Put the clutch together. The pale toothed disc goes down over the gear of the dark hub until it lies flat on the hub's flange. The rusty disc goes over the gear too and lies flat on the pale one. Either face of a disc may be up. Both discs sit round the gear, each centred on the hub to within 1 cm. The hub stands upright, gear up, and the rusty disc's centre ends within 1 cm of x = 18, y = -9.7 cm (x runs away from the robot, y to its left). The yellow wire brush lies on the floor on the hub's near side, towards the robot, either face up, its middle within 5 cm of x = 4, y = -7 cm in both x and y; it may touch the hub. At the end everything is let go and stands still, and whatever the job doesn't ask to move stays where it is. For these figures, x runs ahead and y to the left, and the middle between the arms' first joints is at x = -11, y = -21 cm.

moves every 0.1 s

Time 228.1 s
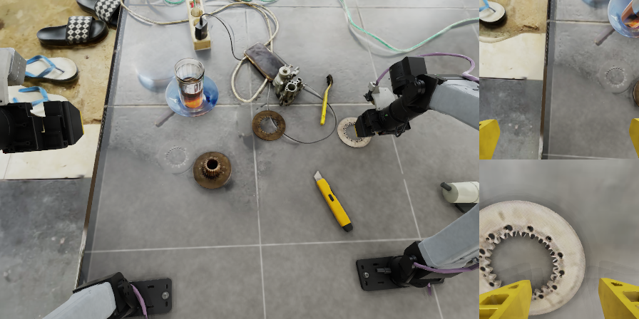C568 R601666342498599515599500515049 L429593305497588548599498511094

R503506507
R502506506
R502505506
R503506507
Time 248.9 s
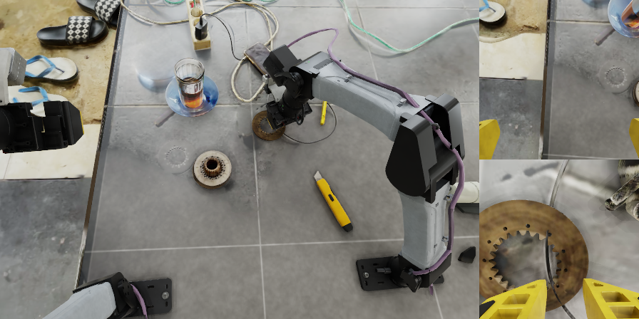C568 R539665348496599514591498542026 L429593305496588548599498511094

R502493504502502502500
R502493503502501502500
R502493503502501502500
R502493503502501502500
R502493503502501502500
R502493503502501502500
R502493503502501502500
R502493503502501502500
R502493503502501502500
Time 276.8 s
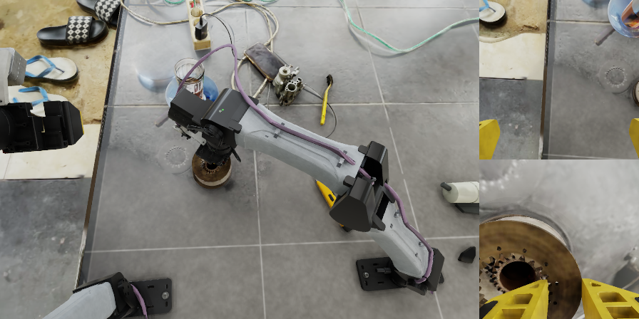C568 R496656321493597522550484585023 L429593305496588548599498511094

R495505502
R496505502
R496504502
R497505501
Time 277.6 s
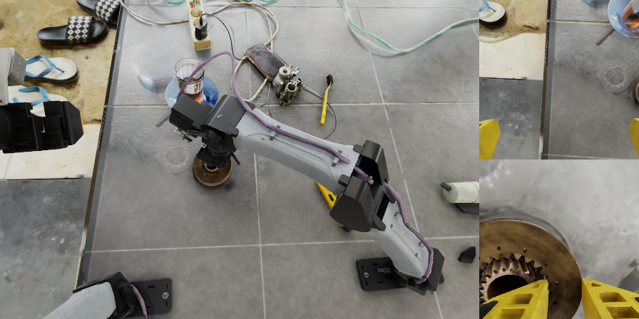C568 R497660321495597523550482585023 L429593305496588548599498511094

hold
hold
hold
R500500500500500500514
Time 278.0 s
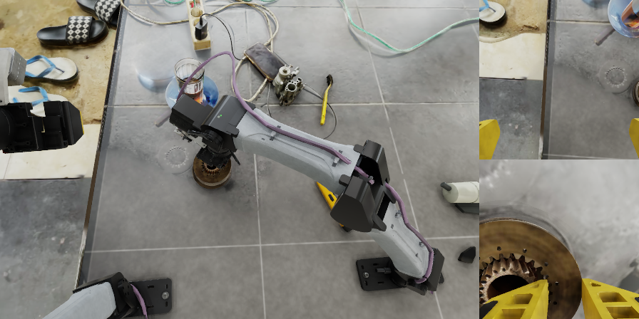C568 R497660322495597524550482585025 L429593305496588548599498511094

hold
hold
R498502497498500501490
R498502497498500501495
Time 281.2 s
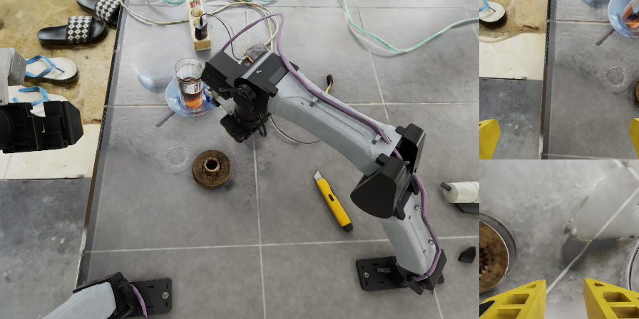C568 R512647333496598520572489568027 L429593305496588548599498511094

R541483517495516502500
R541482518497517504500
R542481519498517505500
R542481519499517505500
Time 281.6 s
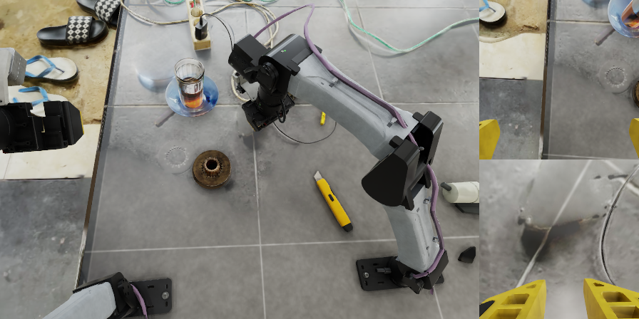C568 R526648339500599514583492555027 L429593305496588548599498511094

R540480522500517506500
R539481522500517506500
R539483522500517506500
R540484521500517505500
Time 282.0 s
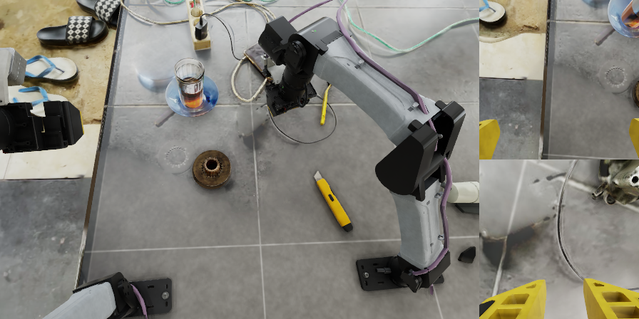C568 R538647347500599511592496540027 L429593305496588548599498511094

R540483519500517504500
R540483519500517504500
R540483519499517504500
R540483520500517504500
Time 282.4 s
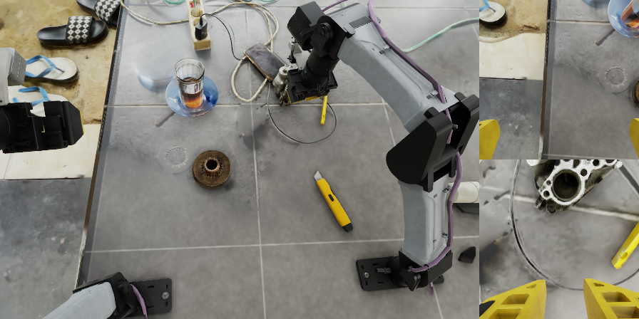C568 R551645355499599511597499523027 L429593305496588548599498511094

R540488521500517504500
R540497519499516503500
R539502519499516503500
R535514518498517502500
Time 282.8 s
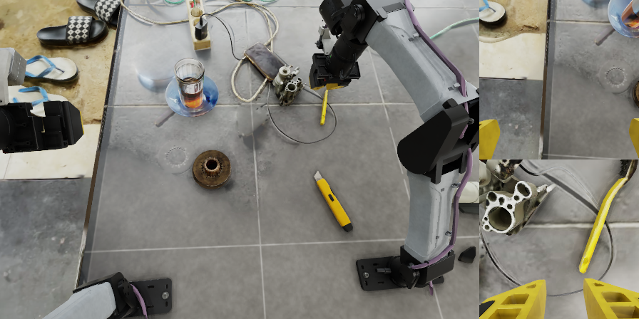C568 R564643362498599511600501505027 L429593305496588548599498511094

R530523516497517502500
R524528515496516501500
R515522510497511501500
R508522506498509501500
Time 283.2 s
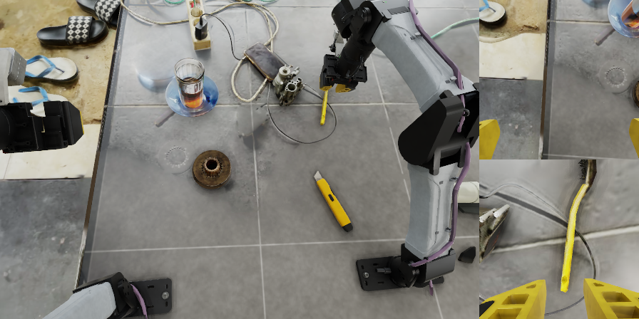C568 R572651366500600507600501490027 L429593305496588548599498511094

R504517505499507501500
R502517504500507501500
R503518503499506501500
R504519502498506500500
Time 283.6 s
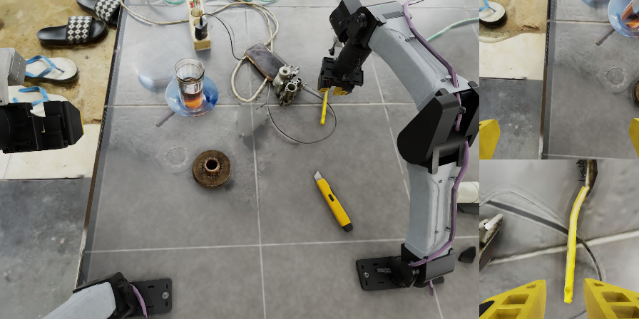C568 R572655366499600506599502485027 L429593305496588548599498511094

R504517502498505500500
R504516502499505500500
R504514501499504500500
R505514500499504500500
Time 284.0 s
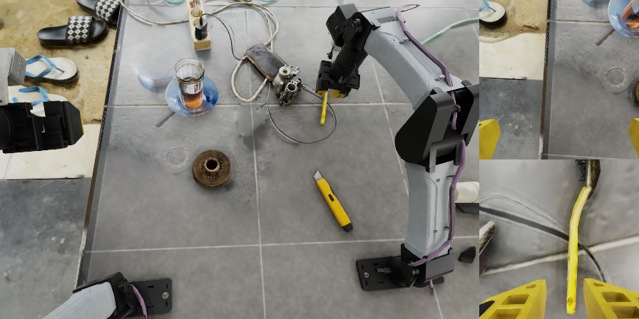C568 R571658367500600505598501482027 L429593305496588548599498511094

R505513501499504500500
R505511500499503500500
R505508501
R505507500
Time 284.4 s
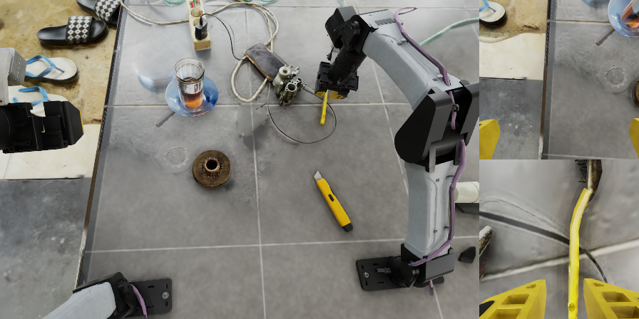C568 R571660367500600505598501481027 L429593305496588548599498511094

R505506500
R505506499
R505506499
R505506499
R505506499
R505506499
R505505499
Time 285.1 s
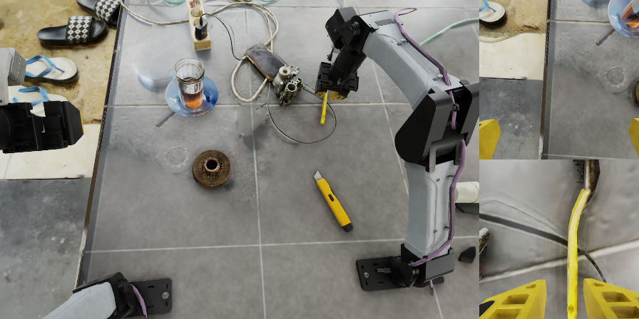C568 R572660367500600505598501480027 L429593305496588548599498511094

R504504499
R503504499
R503503499
R503503499
R503503499
R503503499
R503503499
R503503499
R503503499
R503503499
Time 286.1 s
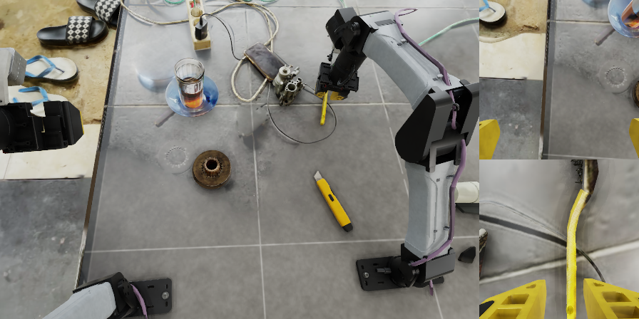C568 R572661367500600505598501480027 L429593305496588548599498511094

R502503499
hold
hold
hold
hold
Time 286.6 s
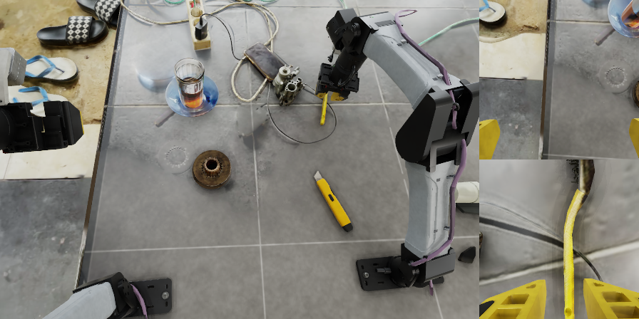C568 R573661367500600504598501479027 L429593305496588548599498511094

R501502501500502500516
R503504503500503500516
R504505504500504501509
R505507504499504501500
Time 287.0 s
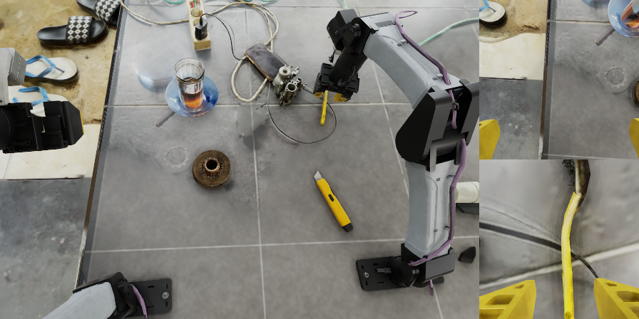C568 R573662367500600504597501477042 L429593305496588548599498511094

R504508503500503500500
R501509503
R499507502
R499507502
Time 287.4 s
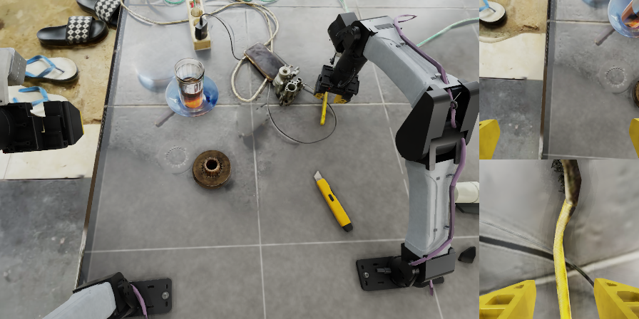C568 R574665368499600504597501474042 L429593305496588548599498511094

R500508502
R500507502
R499508502
R499509501
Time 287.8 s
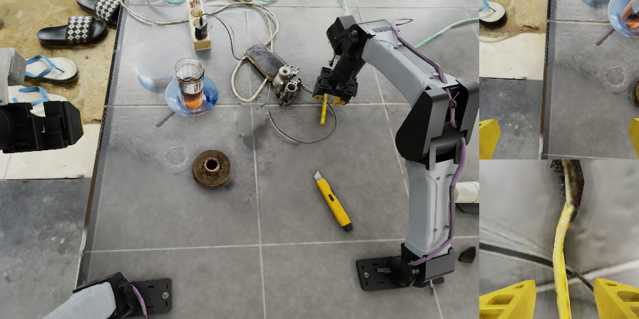C568 R574667368499600504597502474042 L429593305496588548599498511094

R499509501
R500509501
R499508502
R500508501
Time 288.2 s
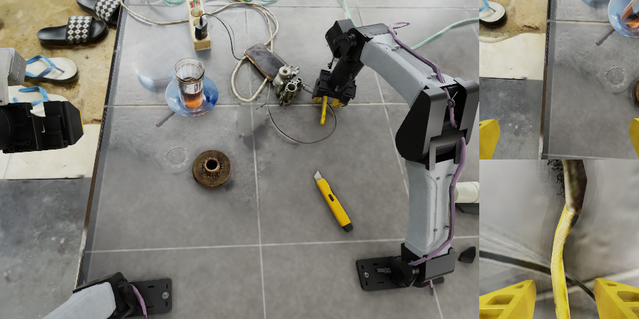C568 R574669368499600504597502474042 L429593305496588548599498511094

R500500500
hold
R500499500
R499498500
R499497500
R500496500
R500495500
R500495500
R499495500500500500460
R500495500500500500460
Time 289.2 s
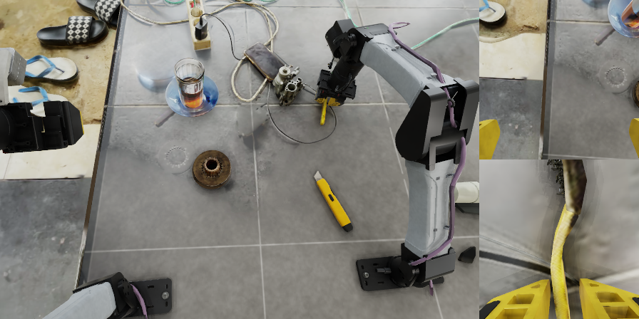C568 R574669368499600504597502474021 L429593305496588548599498511094

R499495501500500500480
R499495501501500500491
R499495501501500500491
R499495501501500500491
R498482499
R496468498
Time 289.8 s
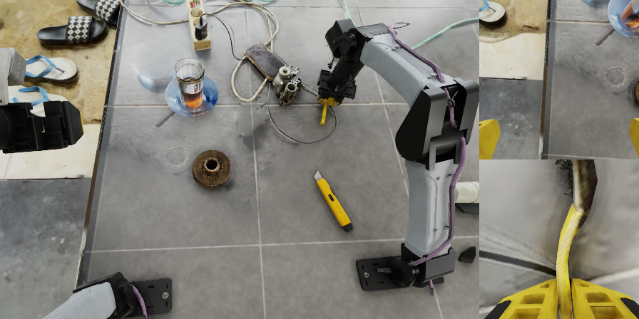C568 R574668367500600503596501474010 L429593305496588548599498511094

R495447496502497501491
R493431495505494501491
R485427483504491501491
R478424471504489501491
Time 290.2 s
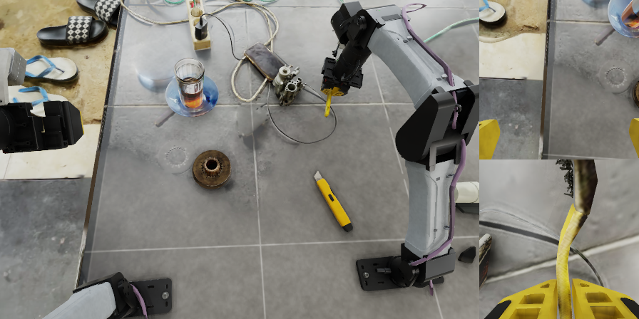C568 R572656367499600505597502476010 L429593305496588548599498511094

R480437474504491501491
R477450471502492501491
R477465470500493500491
R474475465498493499491
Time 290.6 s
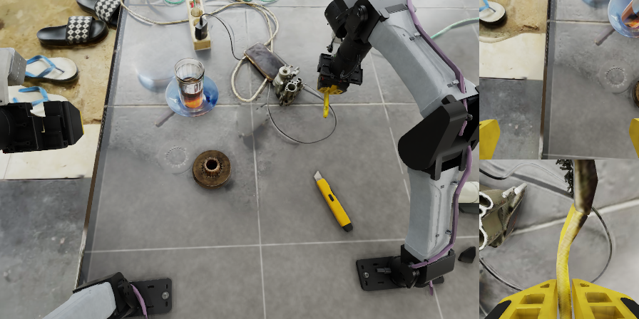C568 R565646359498600505599502484010 L429593305496588548599498511094

R479478471499494499491
R478478469500495500491
R478478469502496501491
R474479465503496501491
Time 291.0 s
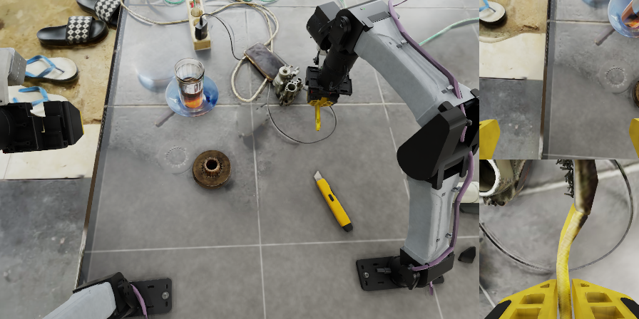C568 R558646351500600499599499489010 L429593305496588548599498511094

R477478476505496502491
R474479478507496503491
R474481477506496503491
R472482471505496502491
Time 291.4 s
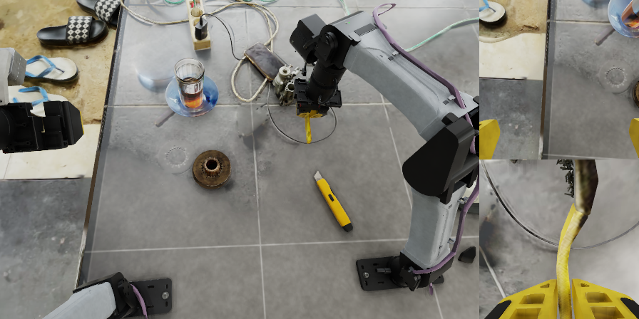C568 R551645341501600499600499495010 L429593305496588548599498511094

R477481478506497503491
R476481477506497503491
R476481476506497503491
R473482472505496503491
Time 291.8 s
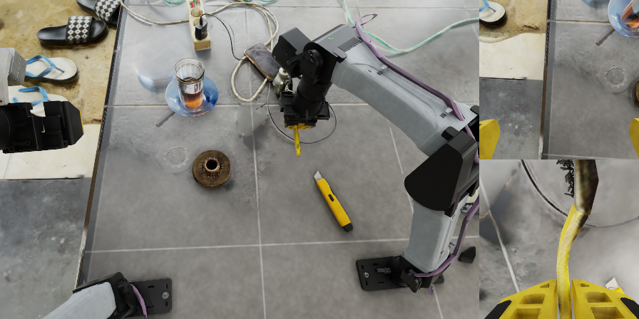C568 R541644332501600500600499500010 L429593305496588548599498511094

R478482478505496503491
R477482476505496503491
R477483475505497503491
R473483470504496503491
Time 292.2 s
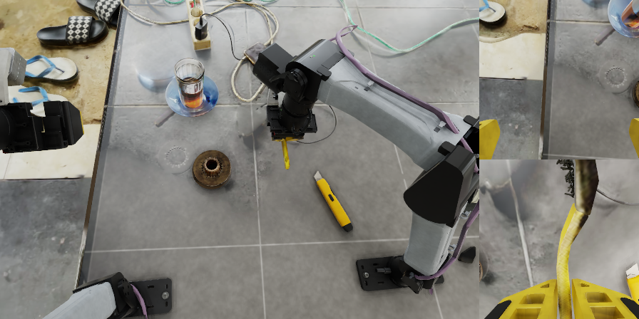C568 R535644325500600500600500504010 L429593305496588548599498511094

R479482477504497503491
R478482476504497503491
R477482475504497503491
R473482471504496503491
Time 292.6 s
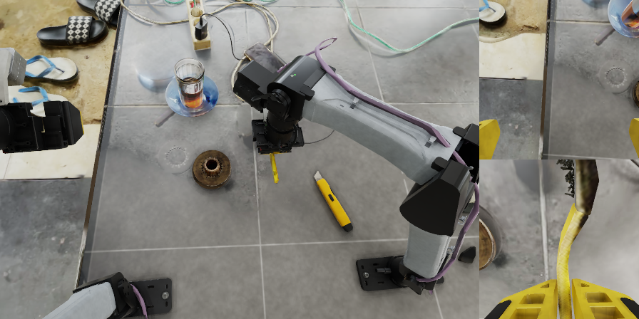C568 R526644315500600500600500510010 L429593305496588548599498511094

R478482476504497503491
R477482476504497503491
R476482477504497503491
R472483473504496503491
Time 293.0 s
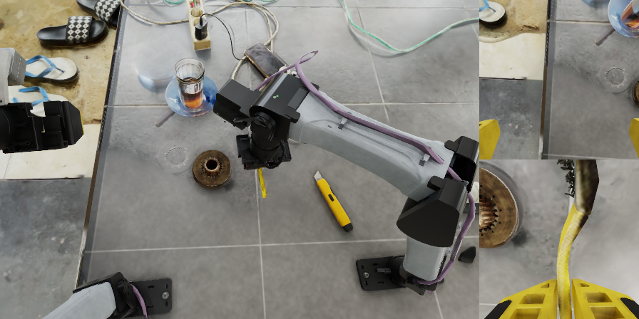C568 R519643307499600501599501514010 L429593305496588548599498511094

R479487478503497502491
R479492475502497500491
R479496475502497498491
R474496472502496499491
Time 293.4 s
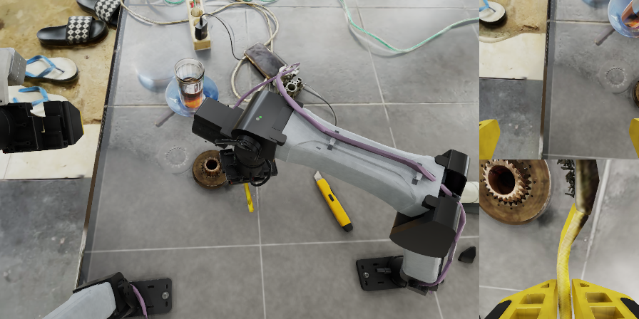C568 R509641298496600503598503519010 L429593305496588548599498511094

R481496477502497499491
R481495475501497499491
R480494475501497498491
R475495472502496499491
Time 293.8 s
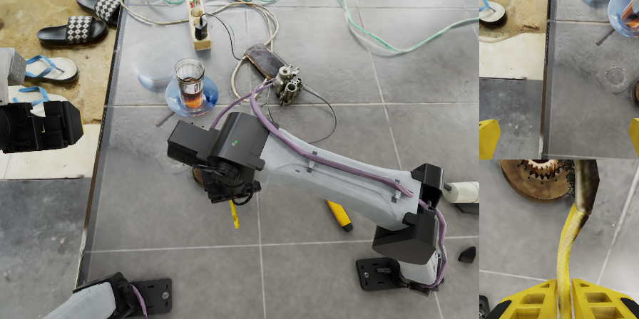C568 R501640289496600503597504524010 L429593305496588548599498511094

R482497476502496498491
R486504475501496498491
R485509477502496498491
R480514476502496499491
